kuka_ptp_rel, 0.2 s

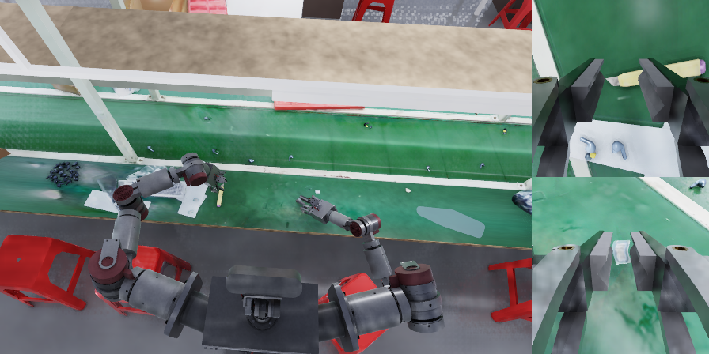R joints 116 -74 -97 -87 41 59 -31, 497 -137 51, 58 55 -60, 75 -65 12, 15. L joints 14 64 -15 -73 -73 74 44, 535 232 81, 22 -21 -95, -93 23 -27, 30. Camera -141 -7 1375, 49 3 -87, 7 -100 1

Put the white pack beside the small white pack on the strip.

R: PTP_REL {A1 2.15, A2 0.47, A3 -5.44, A4 3.69, A5 5.91, A6 -4.78, A7 -7.42}
R: GRIP(9.0)
L: PTP_REL {A1 3.23, A2 0.44, A3 -2.35, A4 -2.91, A5 -0.55, A6 -5.38, A7 -0.22}
L: GRIP(31.2)
